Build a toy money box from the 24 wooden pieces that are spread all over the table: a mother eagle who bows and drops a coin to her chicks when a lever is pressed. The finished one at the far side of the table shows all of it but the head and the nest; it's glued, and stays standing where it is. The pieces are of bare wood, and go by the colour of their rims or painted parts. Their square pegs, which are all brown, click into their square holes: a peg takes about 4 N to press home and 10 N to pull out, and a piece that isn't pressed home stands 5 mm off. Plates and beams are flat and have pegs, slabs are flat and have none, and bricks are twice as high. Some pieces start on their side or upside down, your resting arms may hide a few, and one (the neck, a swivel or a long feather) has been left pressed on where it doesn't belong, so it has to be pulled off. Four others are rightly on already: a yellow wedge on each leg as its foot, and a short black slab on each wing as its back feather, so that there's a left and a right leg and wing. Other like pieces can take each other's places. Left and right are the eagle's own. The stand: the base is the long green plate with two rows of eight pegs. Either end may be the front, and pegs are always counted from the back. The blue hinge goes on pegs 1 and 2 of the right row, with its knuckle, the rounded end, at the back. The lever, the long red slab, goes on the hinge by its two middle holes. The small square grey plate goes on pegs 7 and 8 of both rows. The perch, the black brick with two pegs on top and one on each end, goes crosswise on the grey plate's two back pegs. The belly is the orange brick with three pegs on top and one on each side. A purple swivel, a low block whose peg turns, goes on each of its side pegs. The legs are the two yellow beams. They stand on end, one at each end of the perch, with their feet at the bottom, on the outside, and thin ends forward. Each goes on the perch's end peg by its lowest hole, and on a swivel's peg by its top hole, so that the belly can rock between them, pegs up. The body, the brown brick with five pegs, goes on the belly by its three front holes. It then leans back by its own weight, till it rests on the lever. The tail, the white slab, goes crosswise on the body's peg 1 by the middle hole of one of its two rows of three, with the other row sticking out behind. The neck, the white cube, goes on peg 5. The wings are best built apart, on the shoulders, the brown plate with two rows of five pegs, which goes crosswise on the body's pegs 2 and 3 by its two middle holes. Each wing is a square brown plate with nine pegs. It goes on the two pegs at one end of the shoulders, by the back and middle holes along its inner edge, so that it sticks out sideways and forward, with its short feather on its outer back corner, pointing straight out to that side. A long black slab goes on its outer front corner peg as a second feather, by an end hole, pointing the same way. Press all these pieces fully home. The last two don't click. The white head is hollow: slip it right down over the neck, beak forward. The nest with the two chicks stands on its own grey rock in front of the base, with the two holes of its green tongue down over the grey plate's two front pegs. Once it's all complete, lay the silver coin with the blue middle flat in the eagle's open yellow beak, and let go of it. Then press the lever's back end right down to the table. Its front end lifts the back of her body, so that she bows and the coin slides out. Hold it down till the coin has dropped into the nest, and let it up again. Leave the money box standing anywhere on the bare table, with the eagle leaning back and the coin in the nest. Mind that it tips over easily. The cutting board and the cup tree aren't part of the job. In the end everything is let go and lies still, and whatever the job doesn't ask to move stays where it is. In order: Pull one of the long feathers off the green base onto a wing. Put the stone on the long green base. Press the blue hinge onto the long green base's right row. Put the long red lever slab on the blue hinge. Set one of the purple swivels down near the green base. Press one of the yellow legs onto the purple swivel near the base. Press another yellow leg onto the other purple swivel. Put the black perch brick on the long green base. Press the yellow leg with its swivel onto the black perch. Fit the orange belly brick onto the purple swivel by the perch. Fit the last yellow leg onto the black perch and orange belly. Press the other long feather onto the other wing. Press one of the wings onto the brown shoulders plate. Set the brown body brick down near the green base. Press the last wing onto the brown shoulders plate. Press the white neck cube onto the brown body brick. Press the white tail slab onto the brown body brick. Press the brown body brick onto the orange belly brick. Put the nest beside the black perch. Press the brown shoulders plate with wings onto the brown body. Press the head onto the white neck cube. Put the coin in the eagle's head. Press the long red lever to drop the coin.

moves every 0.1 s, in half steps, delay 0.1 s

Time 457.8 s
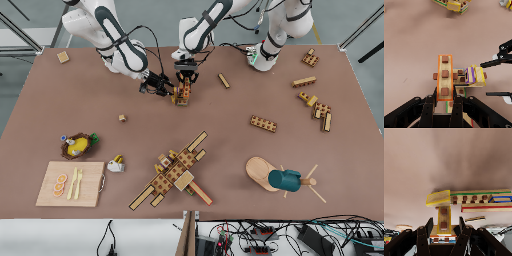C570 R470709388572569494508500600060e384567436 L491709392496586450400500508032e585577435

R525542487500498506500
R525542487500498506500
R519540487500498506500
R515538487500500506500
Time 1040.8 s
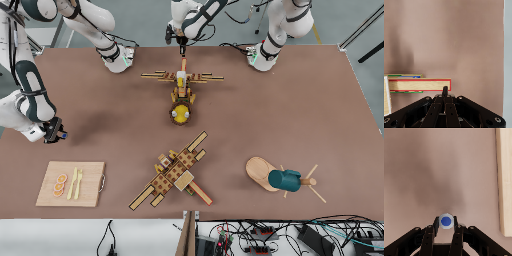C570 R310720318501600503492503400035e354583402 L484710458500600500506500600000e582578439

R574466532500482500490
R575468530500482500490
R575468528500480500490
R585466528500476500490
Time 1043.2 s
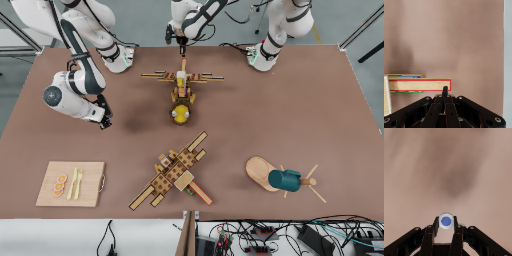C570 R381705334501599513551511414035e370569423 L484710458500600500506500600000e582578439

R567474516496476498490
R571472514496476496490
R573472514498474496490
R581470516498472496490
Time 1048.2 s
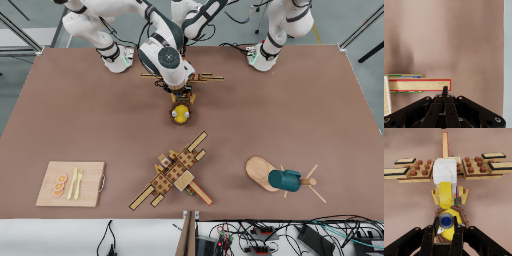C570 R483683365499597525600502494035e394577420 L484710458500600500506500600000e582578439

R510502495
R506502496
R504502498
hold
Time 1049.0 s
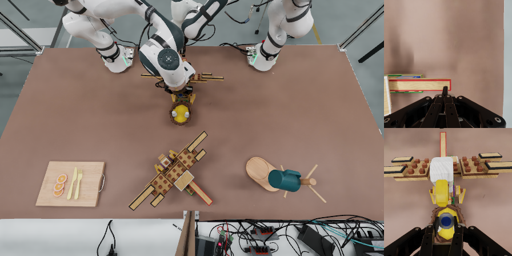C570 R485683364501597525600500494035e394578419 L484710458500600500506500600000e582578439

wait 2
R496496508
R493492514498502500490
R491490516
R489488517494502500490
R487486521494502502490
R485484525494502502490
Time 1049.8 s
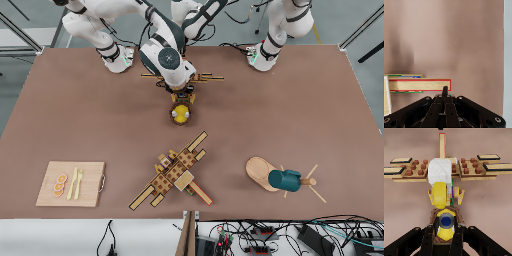C570 R486683365502597525600499494035e394578419 L484710458500600500506500600000e582578439

R481486525496504502490
R479488525496504502490
R479490523496504504490
R479490523496504504490
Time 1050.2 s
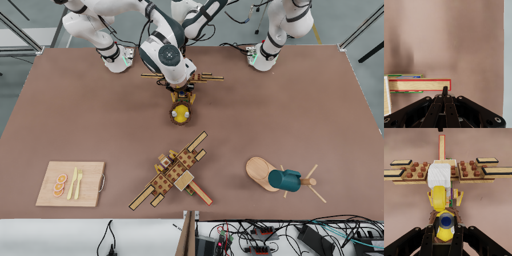C570 R486681367503597525600499495035e394577420 L484710458500600500506500600000e582578439

R479490523496504504490
R479492521496506504490
R479492519496506504490
R479494517496506504490
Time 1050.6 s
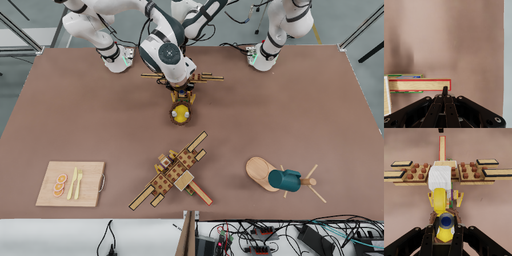C570 R486681368503597525600499495035e394576420 L484710458500600500506500600000e582578439

R479494515496506504490
R479494515496506504490
R481494513496504502490
R485496511
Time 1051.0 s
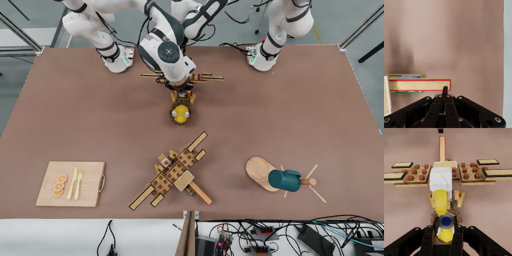C570 R486681368502597524600499494035e393576421 L484710458500600500506500600000e582578439

R490500507
R496502502
R500504498
R504504494
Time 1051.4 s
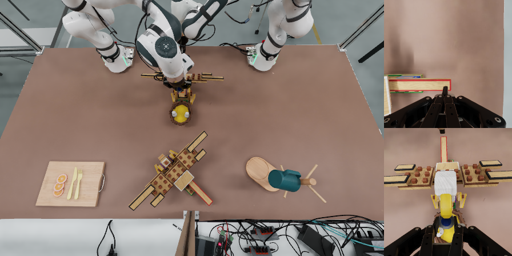C570 R483680370502597523600500493035e391574424 L484710458500600500506500600000e582578439

R506504494
R506502496
R508502498
R508502498
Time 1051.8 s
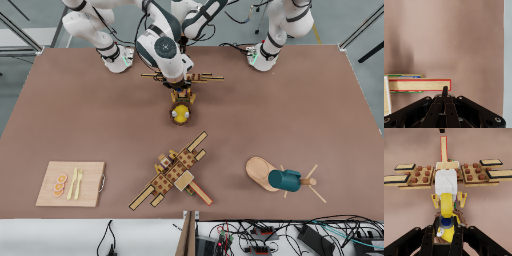C570 R483680370502597523600500493035e391574424 L484710458500600500506500600000e582578439

R506502496
R506502496
R506502494
R506502496
R506502496
R506502496
R504502496
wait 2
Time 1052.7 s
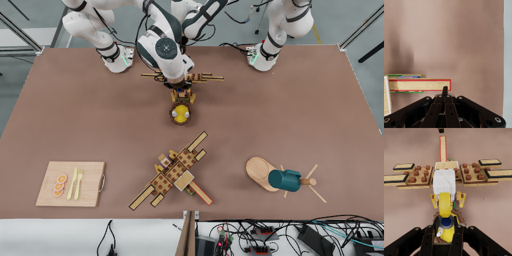C570 R484680370502597523600499493035e392574424 L484710458500600500506500600000e582578439

hold
R498498502
R496498502
R496496504
R496492504
R496490504
R496488506
R495488510
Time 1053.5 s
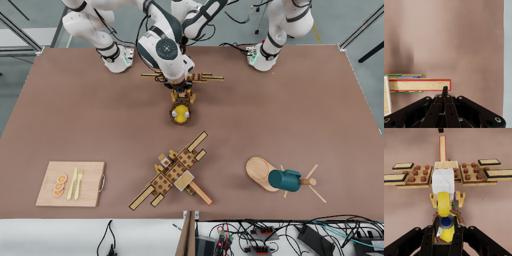C570 R484680369503597523600499493035e392574424 L484710458500600500506500600000e582578439

R495490512
R495490516
R495490518
R493488522
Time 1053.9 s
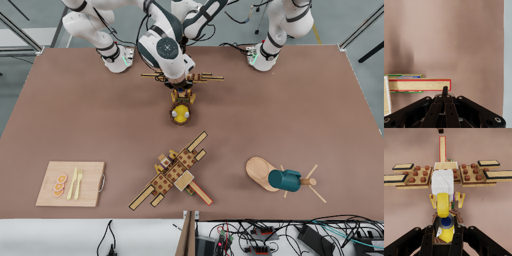C570 R485680370502597523600499493035e392574424 L484710458500600500506500600000e582578439

R493488524
R491488526496502502490
R489488527492504502490
R486488529486504503490
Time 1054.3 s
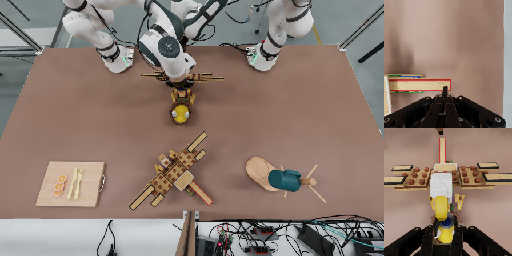C570 R486680371502597523600499494035e393574424 L484710458500600500506500600000e582578439

R484490531480504503490
R480494533474506505490
R478496535468504506490
R476498529472504507490
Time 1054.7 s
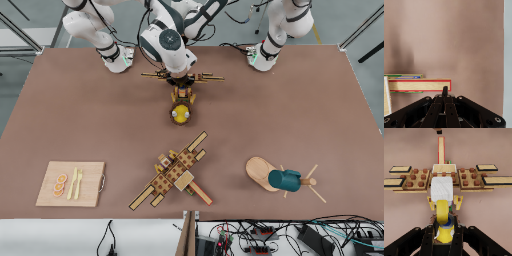C570 R487679374503598520600498495035e392573426 L484710458500600500506500600000e582578439

R475498525468504504490
R475502517464504504490
R475502511464504504490
R475502513466504502490
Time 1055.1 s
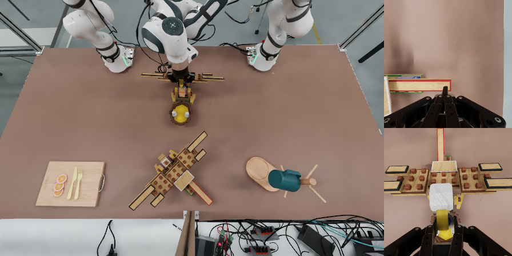C570 R487679377501600508600499494035e391570432 L484710458500600500506500600000e582578439

R477500511474504503490
R478500509482504501490
R478500505486504501490
R480498503488502501490
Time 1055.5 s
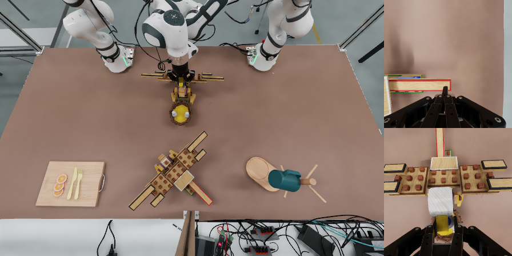C570 R487680378500600498600500494035e389569435 L484710458500600500506500600000e582578439

R480498501490502501490
R482498501490502501490
R482498501490502499490
R484498503494502502490
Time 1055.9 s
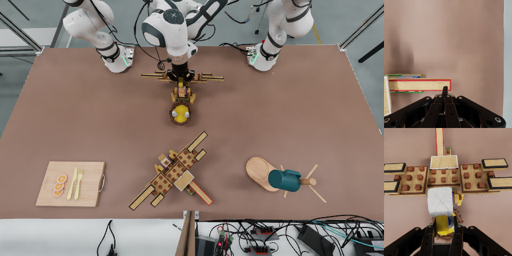C570 R486680378500600496600499494035e389568436 L484710458500600500506500600000e582578439

R484498501
R490496499
R496498496
R500500496
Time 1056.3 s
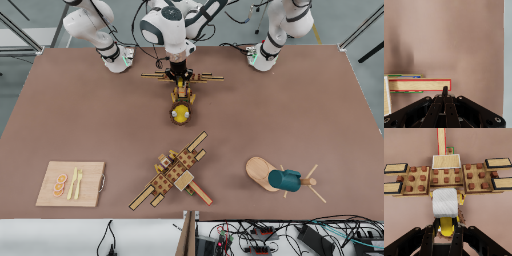C570 R484679379500600493600500493035e387567438 L484710458500600500506500600000e582578439

R500502496
R502502496
R502502496
R502502498
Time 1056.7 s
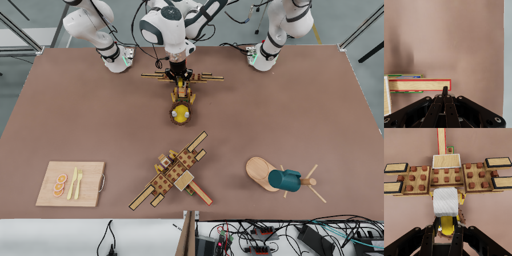C570 R484679378500600493600500493035e387567438 L484710458500600500506500600000e582578439

R504502500
R504502500
R504502500
R504502500
R504502500
R506502500
R506502498
R506502498
R506502496
R504502496
R504500498
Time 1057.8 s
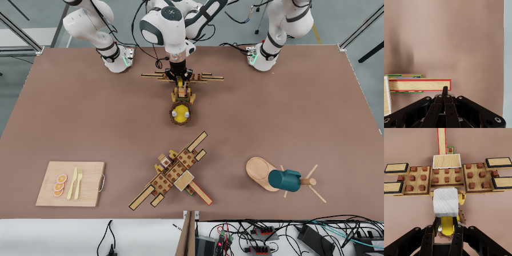C570 R484679379499600493600500493035e387567438 L484710458500600500506500600000e582578439

hold
hold
hold
hold
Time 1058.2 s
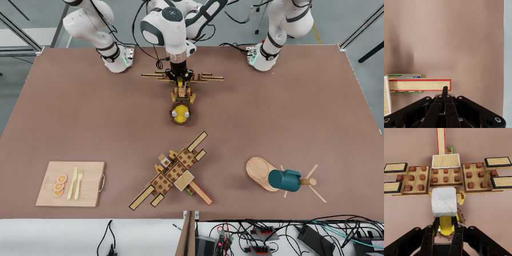C570 R484679378499600494600500493035e388568438 L484710458500600500506500600000e582578439

hold
R500500500
R502502498
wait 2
R502502498500500500522
R502502498500500498522
R502502498500500498522
R502500500500500498516
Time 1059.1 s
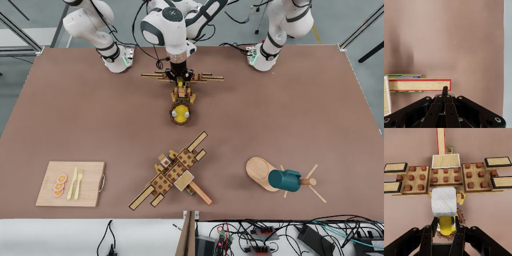C570 R485679378499600494600500493041e388568437 L484710458500600500506500600000e582578439

hold
hold
hold
hold
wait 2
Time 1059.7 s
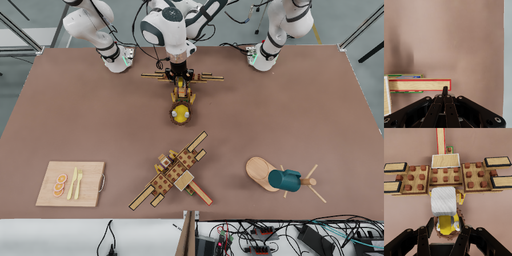C570 R485679378500600494600500493057e388568437 L484710458500600500506500600000e582578439

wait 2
R498498502
R498492502
R498480504
R500468504
R500450506
R495438510
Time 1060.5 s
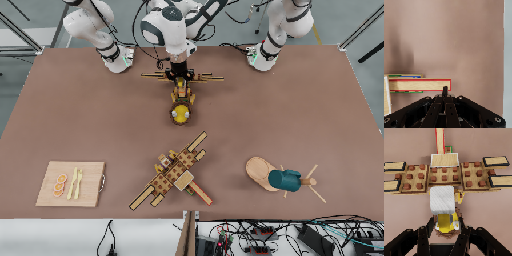C570 R486678377501600493600499493057e388568438 L484710458500600500506500600000e582578439

R491424514
R487416517
R487432519
R485452519
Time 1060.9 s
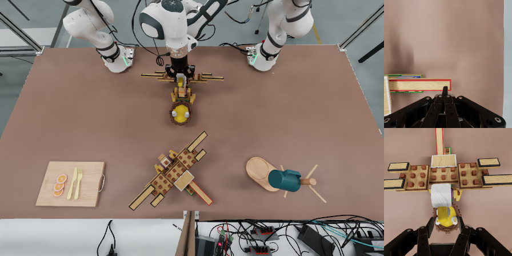C570 R487670377501600492600499493057e387567439 L484710458500600500506500600000e582578439

R485474519
R485486517
R485488517
R487488517
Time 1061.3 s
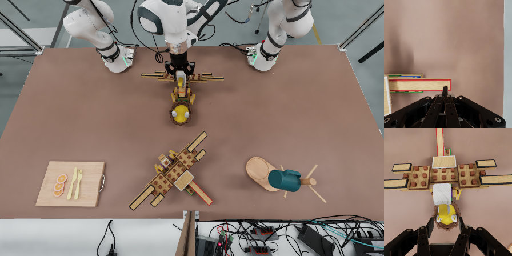C570 R487667377501600492600499493057e386566440 L484710458500600500506500600000e582578439

R487488513
R489488509
R492492506
R494496504
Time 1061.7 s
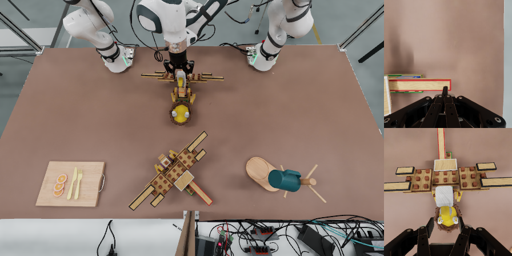C570 R486666379500600494600499493057e385566441 L484710458500600500506500600000e582578439

R496502502
R496506502
R498508500
R500504500
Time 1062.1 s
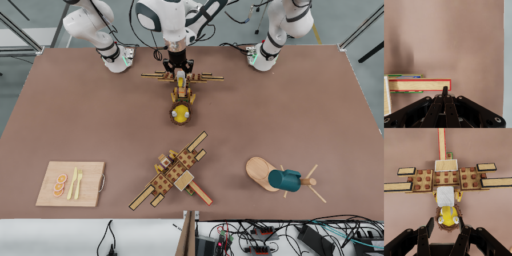C570 R485665379500600494600500493057e384566442 L484710458500600500506500600000e582578439

hold
R504500498
R504500498
R504500498
hold
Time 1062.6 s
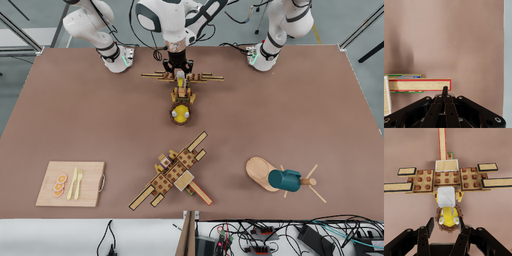C570 R485666379500600494600500493057e384566442 L484710458500600500506500600000e582578439

hold
hold
hold
hold
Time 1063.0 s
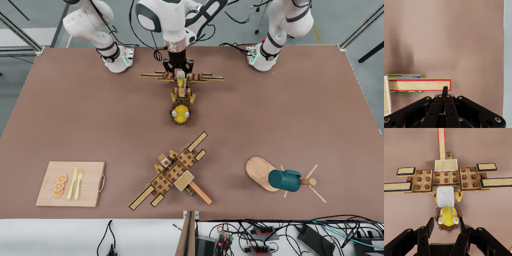C570 R485666379500600494600499493057e384566442 L484710458500600500506500600000e582578439

R496476500
R494450500
R478424497 L500504502
R464408496 L500510502
R464416494 L500512504
R450426491 L500518504
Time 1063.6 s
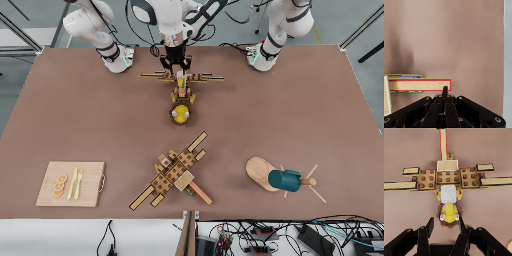C570 R482658379501600493600498493057e381565446 L485711458500600500506500600000e582578439

R438436489 L500522502
R431446488 L498524502
R417456488 L496524500
R406464489 L496526500
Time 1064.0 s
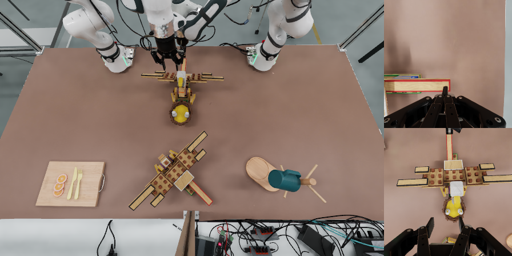C570 R475648377501600493600498493057e376563451 L485713458501600501506499600000e581579438

R398470491 L496526498
R418480498 L494520498
R416484500 L494518498
R414488500 L494514498
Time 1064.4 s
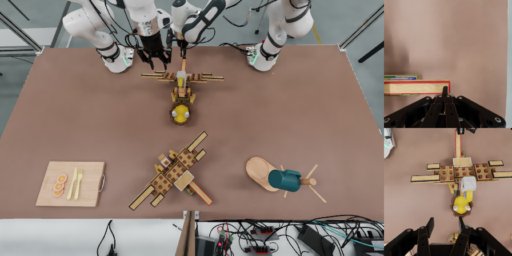C570 R462644374501600493600499493057e370562457 L485716458501600501507498600000e579580438

R404490497 L494514498
R424492498 L494510498
R422492498 L494514500
R418492500 L494518502
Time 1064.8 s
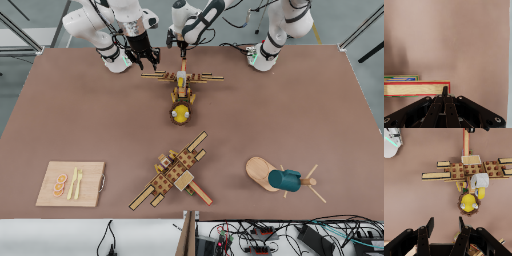C570 R452643373501600493600499493057e366562462 L485717458501600501507498600000e579581437

R426494500 L494518502
R446494503 L494522502
R470494506 L494526504
R488494507 L494534504
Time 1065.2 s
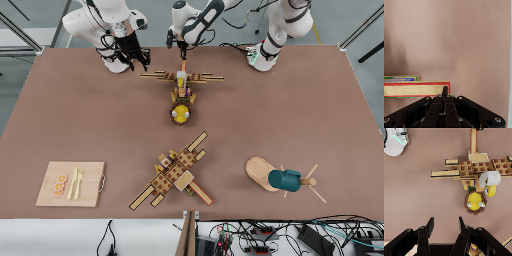C570 R441643372500600493600499493057e362563467 L485718458501600501507499600000e578581438

R496496508 L494540504
R498496506 L496544502
R498496504 L496546502
R498494502 L496544498
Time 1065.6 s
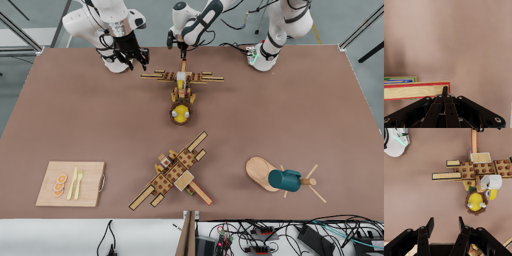C570 R440643372500600493600499493057e361563468 L485721459501600500507500600000e577583438

R500494500 L494542496
R502494500 L494540494
R504494500 L494540494
R504496500 L496538494
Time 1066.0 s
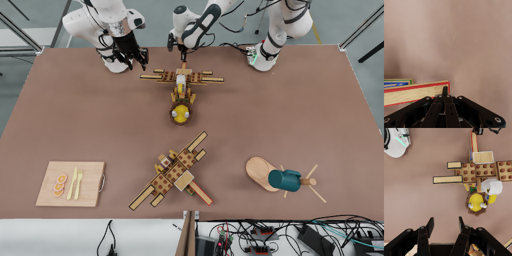C570 R439642373500600494600499493057e361563468 L485725459501600501507499600000e575584437

R506496500 L498536494
R504498498 L500538494500498500500
R504498498 L500542494
L502544496
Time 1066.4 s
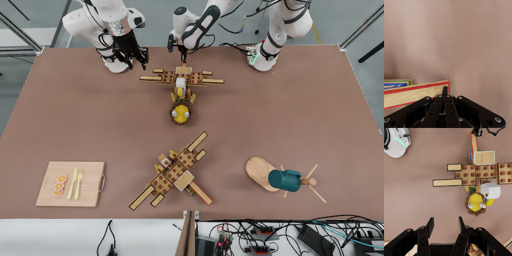C570 R440642373500600494600499493057e361563468 L485726459501600501507499600000e574585437

L504544496
L506544496
L506540498500500498500
R500500500 L500500500500500500500
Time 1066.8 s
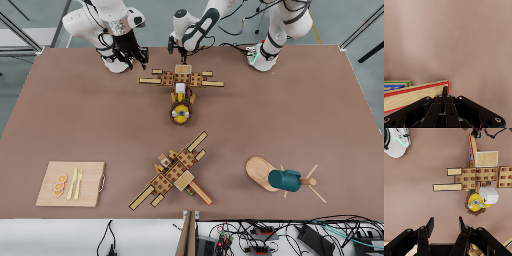C570 R440642373501600494600499493057e361563468 L485729458500600501506499600000e573586436

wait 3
L500494500
L500486502498500500500
L500480502
L500472504
L504466504
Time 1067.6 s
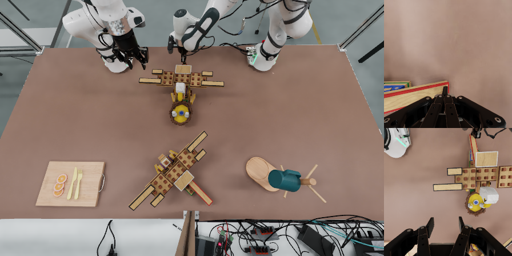C570 R440641373500600494600499493057e361563468 L485728459500600501507499600000e573586437

L506462502
L508460502
L510460501
L510462499
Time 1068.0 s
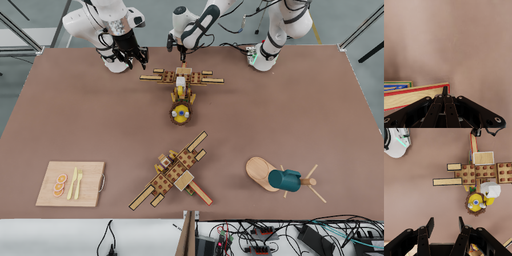C570 R440641373500600494600499493057e361563468 L484725459500600500506500600000e574585437

L512464497
L512466495
L512466495
L512462495
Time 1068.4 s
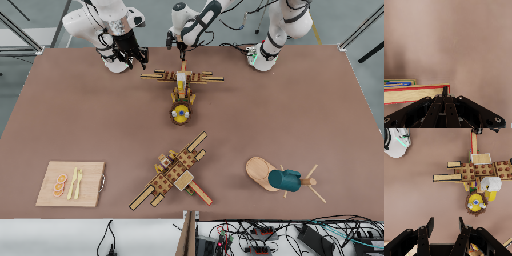C570 R440641373500600494600499493057e361563468 L483721459500600500506500600000e576583438

L512460495
L512452497
L512446499
L514432499
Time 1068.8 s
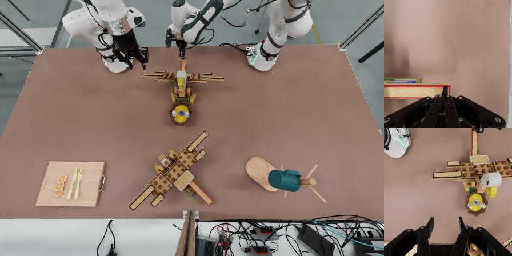C570 R440641373500600494600499493057e361563468 L483717458500600500506500600000e578581439

L514418497
L514400495
L514390493
L516414493
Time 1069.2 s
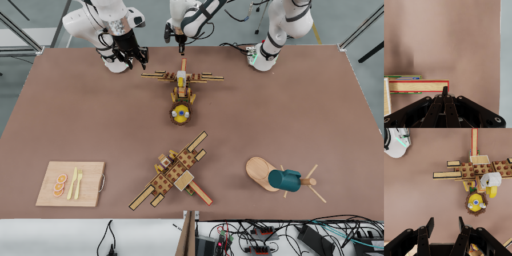C570 R440641373500600494600499493057e361563468 L483707459500600501506499600000e583577441

L516444493
L516474495
L516492497
L516498499
